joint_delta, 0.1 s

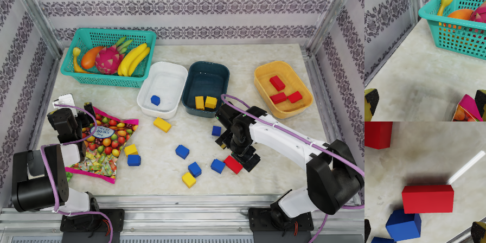R joints 36 84 55 -61 0 82, 194 -167 77, 1 -1 -100, -73 -68 0, 91. L joints 12 83 22 40 -6 -1, 368 409 108, 88 32 -36, 32 -95 -4, 93. Camera -167 2 953, 49 1 -87, 0 -100 -1

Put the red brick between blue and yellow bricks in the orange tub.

R501493491495495501501
